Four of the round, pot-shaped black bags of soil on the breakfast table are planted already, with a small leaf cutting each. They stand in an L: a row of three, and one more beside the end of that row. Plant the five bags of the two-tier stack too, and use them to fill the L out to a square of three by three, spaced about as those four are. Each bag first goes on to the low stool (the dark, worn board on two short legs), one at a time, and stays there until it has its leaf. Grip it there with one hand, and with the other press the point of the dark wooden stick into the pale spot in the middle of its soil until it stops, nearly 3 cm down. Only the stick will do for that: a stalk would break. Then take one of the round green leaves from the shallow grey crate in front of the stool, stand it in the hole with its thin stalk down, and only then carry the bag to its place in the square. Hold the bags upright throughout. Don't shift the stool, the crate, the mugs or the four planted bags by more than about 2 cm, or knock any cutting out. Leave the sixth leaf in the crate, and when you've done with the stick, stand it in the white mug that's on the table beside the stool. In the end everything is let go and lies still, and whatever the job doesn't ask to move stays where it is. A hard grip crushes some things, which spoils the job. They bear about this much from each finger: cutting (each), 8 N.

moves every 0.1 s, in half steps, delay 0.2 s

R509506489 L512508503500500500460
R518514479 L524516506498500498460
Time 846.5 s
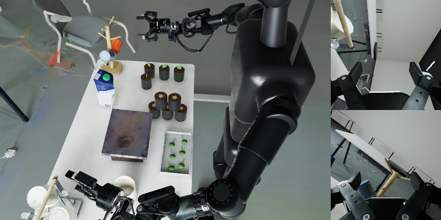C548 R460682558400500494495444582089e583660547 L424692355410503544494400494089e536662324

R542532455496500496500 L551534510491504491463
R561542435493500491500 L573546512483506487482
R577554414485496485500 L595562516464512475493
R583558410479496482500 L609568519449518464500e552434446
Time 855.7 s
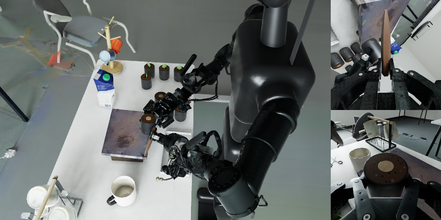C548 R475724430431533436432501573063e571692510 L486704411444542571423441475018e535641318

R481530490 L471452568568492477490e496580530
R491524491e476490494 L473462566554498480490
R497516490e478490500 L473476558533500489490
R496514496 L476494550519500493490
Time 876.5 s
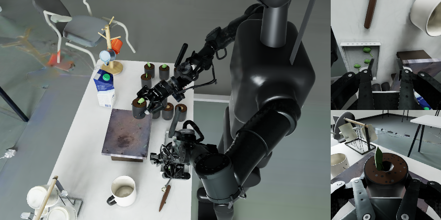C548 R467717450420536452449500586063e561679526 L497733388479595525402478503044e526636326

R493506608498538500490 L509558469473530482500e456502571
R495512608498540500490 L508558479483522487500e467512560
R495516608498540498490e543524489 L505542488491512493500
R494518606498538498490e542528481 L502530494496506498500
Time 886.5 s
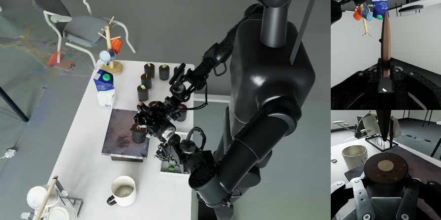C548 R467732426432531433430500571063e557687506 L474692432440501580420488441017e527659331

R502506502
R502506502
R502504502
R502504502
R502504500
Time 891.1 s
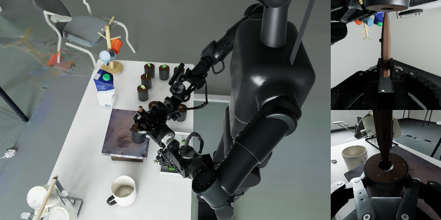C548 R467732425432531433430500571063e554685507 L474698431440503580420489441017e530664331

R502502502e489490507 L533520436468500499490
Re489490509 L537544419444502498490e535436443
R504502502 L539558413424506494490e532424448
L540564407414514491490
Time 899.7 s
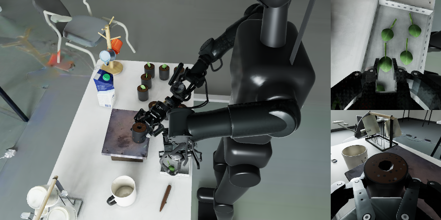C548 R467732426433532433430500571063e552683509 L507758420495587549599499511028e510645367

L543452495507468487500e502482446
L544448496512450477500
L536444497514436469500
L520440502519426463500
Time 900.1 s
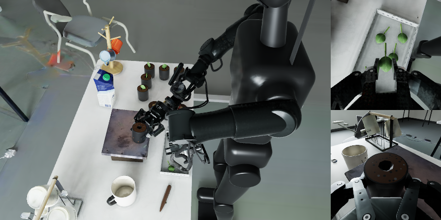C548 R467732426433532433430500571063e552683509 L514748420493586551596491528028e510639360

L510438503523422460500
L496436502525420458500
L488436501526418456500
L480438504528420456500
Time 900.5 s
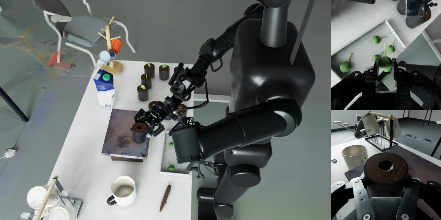C548 R467732426433532433430500571063e552683509 L519736421487580558562461568028e513639346

L475440506530422456500
L465444505532424454500
L463448505534426453500
L456452504536424453500e542538455
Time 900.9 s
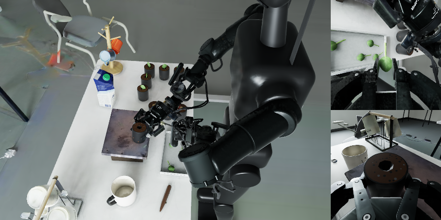C548 R467732426433532433430500571063e552683509 L515723424477574563500435576028e520641334

L456454504538426453500e539544465
L454462504540428451500
L450464504542430451500
L444472504544432453500
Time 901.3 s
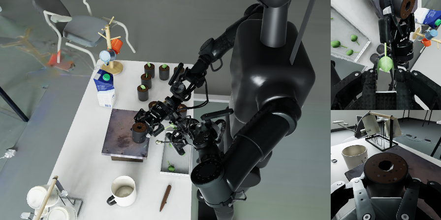C548 R467732426433532433430500571063e552683509 L506712426466566567442429540028e527648326

L441478507546434453500
L439486507548438452500
L437490509550440454500
L433500507541450463500e506540523
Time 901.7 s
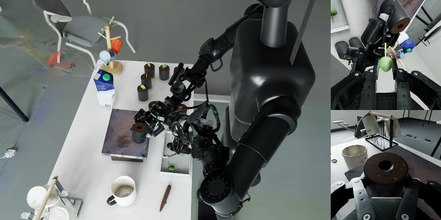C548 R467732426433532433430500571063e552683509 L493705427454557568414452482028e533659325

L435506509535462469500e496526526
L437514505521476484500
L446520504513488493500
L472528502504496494500
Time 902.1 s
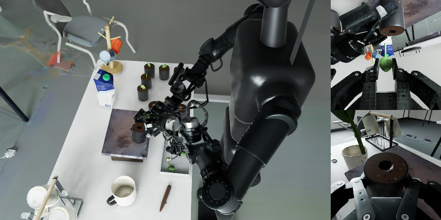C548 R467732426433532433430500571063e552683509 L480705429445551566418484444028e535667329

L486524499
L498514502
L500508500
hold
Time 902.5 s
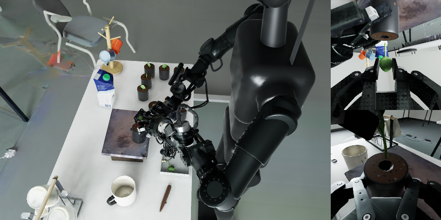C548 R467732426433532433430500571063e552683509 L474709429444550566420489441028e534670331

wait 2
L500508498
L500516498
L498522498
L498524498
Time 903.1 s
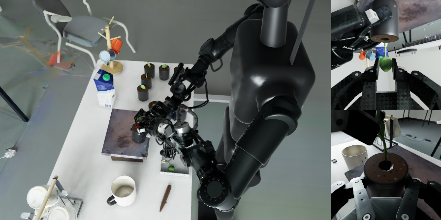C548 R467732426433532433430500571063e552683509 L474711429444550566420489441028e534670332

L498526498
L500526498
L500522498
L500518498
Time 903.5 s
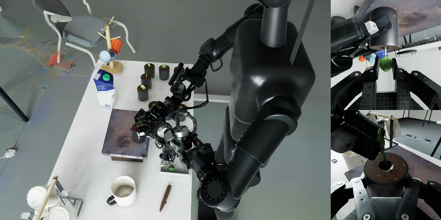C548 R467732426433532433430500571063e552683509 L473715429444550566420489441028e535671332

L500510500
L500504500
hold
hold
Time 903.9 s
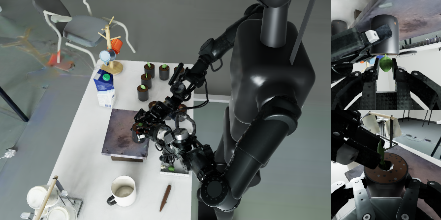C548 R467732426433532433430500571063e552683509 L473718428444550566420489441028e535672333

L500500500500500500517
L500500500500500500517
L500500498500500500511
hold
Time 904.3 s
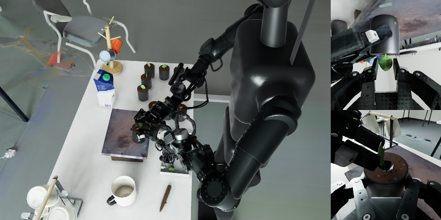C548 R467732426433532433430500571063e552683509 L473718428444550566420489441037e535672333

L509486489
L518474479
L525462468
L529458460
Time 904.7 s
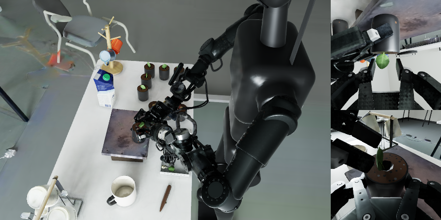C548 R467732426433532433430500571063e552683509 L475717428444550566420489441044e536671331

L532456454
L534456453
L525468464
L516480473
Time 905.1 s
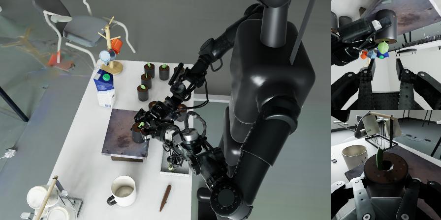C548 R467732426433532433430500571063e552683509 L481708421445550567420490441044e540666323

L507492485
L500496494
hold
hold
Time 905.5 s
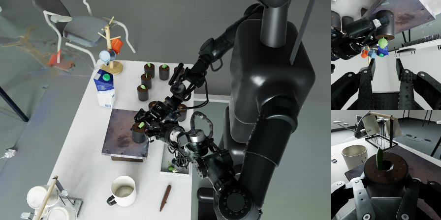C548 R467732426433532433430500571063e552683509 L484704416444550566420489441044e543661319

R500490500 L503508490498500502500
R500478500 L507518483496500502500
R499460512 L517538465482506499500
R500444522 L522550452470510498500
R502446550498506506490 L525560436450520496500
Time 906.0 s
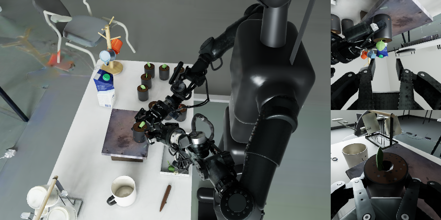C548 R469732427433534434430501571063e553682512 L485707414445552565420487442044e544660318

R506456573498512504490 L530564428436530493500
R514474595498524500490 L526564424431540490500
R518478606500532500490 L524568420427548486500
R522486608500536500490 L520568423433550483500e425442540
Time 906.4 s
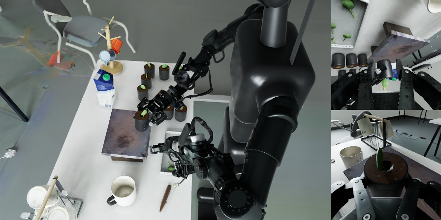C548 R470725439429534439435500576063e558679522 L492721401459577549410474466044e541653317

R519486610500538500490 L517566433439552479500e417446560
R519490610498540500490 L511560443450548478500
R520492608498540500490 L507554456462542477500
R520496608498540498490 L508554471475530482500
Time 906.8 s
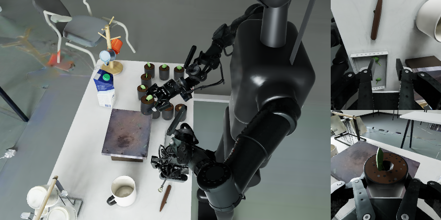C548 R475724463416536460457500590063e570678531 L499737385486598517402484513044e528644325

R519496610498540500490 L506554478485520489500e464498551
R517498610498540500490e569514493 L507542487491512493500e473496540
R519502610498540498490e570520483 L496526494494506500500
R519504610498544500490 L498512502
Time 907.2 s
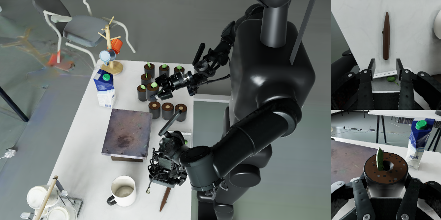C548 R480726486409539487485500599063e582677535 L502748378500600502406500533044e519643335

R520506608498542500490 L502506500
R518510606496540500490 Le489482517
R517512612498540500490e552532452 Le486478519
R518518606498534500490e541524459 L494496502
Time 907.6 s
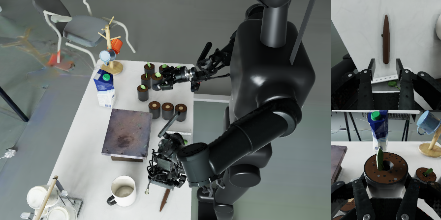C548 R485729509410542514515500599063e593680532 L502750377501600501406501534044e518643337

R518524600496528502490 L496498504
R514528579498518502490
R507532561500510502490 Le491482515
R501546536e503522466 Le489480517
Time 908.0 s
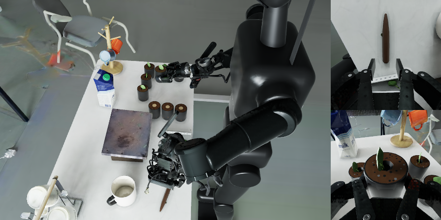C548 R489735530416544532536500593063e600684526 L501750378500600501406500535044e516641339

R496556520e496532454 L494496502
R498562504
R494554502
R488536497
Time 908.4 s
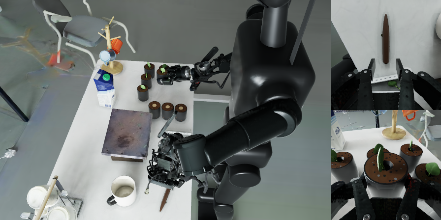C548 R491747537417544534538499592063e600687521 L501750378500600500406500535044e515639341

R488526497 Le493486513
R486516497 Le493486515
R486510497
R486498497
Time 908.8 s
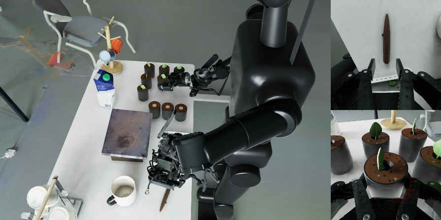C548 R492757537418545535539499592063e596690517 L501750378501600501406500534044e515638342

R492496497
R494496496
R494496496e501504490
R494496496
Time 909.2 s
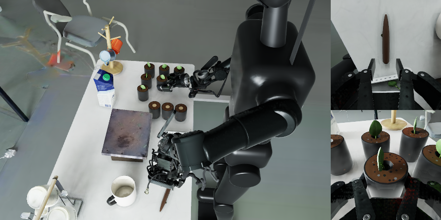C548 R491758537417543535539500592063e595691516 L501750378500600500406500535044e514638343

R494496498
R496496498
R496498498
R496498500
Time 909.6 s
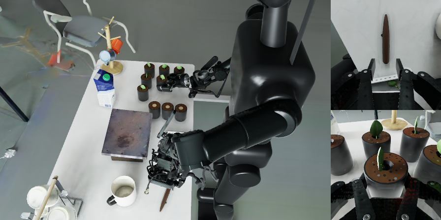C548 R491758537417543535539500592063e595691515 L501750378500600500406500535044e514637343

R496498500
hold
hold
hold
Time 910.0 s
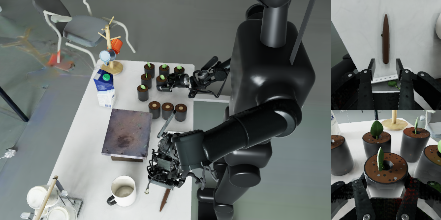C548 R490758537417543535539500592063e595691515 L501750378500600500406500535044e514637343

hold
R500498500500500500514
R500498500500500500509
R502498502500500500506
hold
R508496499
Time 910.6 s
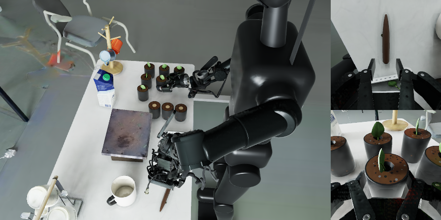C548 R490757536416543534538501592072e595691515 L501750378500600500406500535044e514637343

R512494497
R529480490
R545466484
R558462477
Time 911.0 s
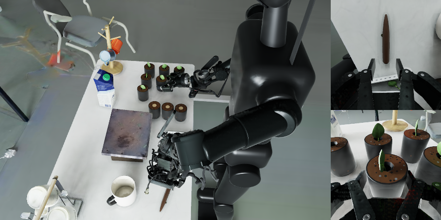C548 R491755536416543535539501592072e598690515 L501750378500600500406500535044e514637343

R563462471
R570468449500488500500e582474482
R578474430500478500500e586466481
R585486414498472498517
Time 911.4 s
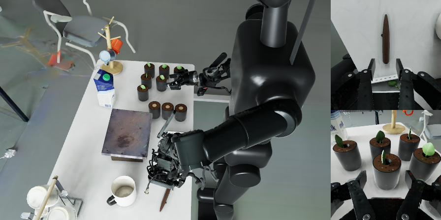C548 R502747530415542533537500593072e610686516 L501750378500600500406500535044e514637343

R582490400498464498517
R579498392500460498512
R575502390500460498500
R563508393498462498500
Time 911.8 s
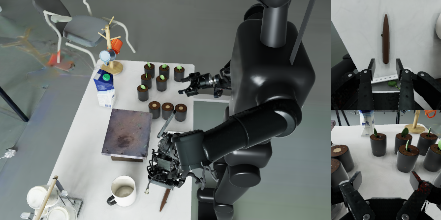C548 R518744511410542513515500599087e624678515 L501750378500600500406500535044e514637343

R552510398498464498500
R529516418500476498500
R511520433500486498500
R494516455498494500500
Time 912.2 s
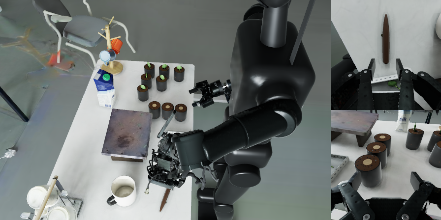C548 R529745490410542489488500599088e628674517 L501750378500600500406500535044e514637343

R486512473
R491506487
R496500494
hold
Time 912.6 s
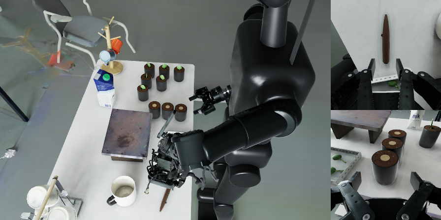C548 R528748482411543485484501599088e627677514 L501750378500600500406500535044e514637343

hold
R490506497 L500518500
R478514496 L500536500
R460528493 L504550498
R449538490 L506554498
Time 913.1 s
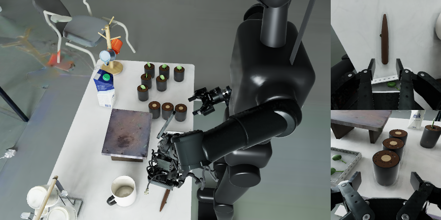C548 R527749481411543485484501599088e625678513 L501752378500600501406500534044e514639344

R449532490 L506544498
R454524492 L506534498
R466516493 L502518498
R474510496 L502508498
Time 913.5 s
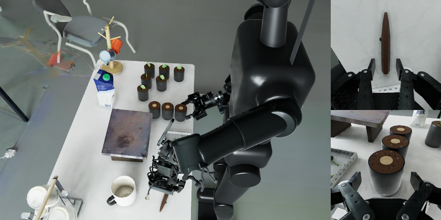C548 R518756480411543485483501599088e618685510 L501761378500600501406500534044e514646346

R486506497500498500493 L500502500500500500493
R494502500500498500493e491502507 L500502500500500500493
R500500502500500500485 L502500500500500500485
R500500502500500500485 L502500500500500500485
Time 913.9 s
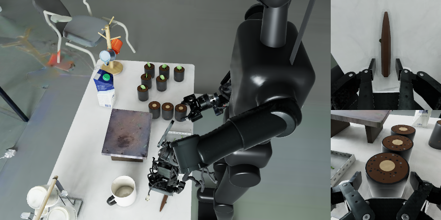C548 R514757479411543484483501599085e614687509 L501763378500600501406500534040e514647347

R500500502500500500485 L500500498500500500485
R500500502500500500485 L500500498500500500485
R500500500500500500485 L500500498500500500487
R500500500500500500485 L500500498500500500489
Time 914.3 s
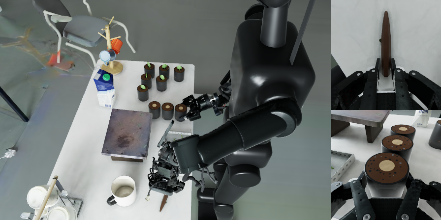C548 R514757479411543484483501599065e614687510 L501763378500600501406500535020e514647347

R500500500500500500493 L500500500500500500493
R500500500500500500493 L500500500500500500493
R500500500500500500493 L500500500500500500493
hold
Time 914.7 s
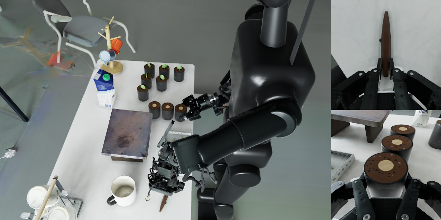C548 R514757479411543484483501598063e614687510 L501763377500600501406500535018e514647347

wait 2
R500486500
R500472500
R509452493 L500486500
R519440487 L500472500
R513436467500494502490 L496448506
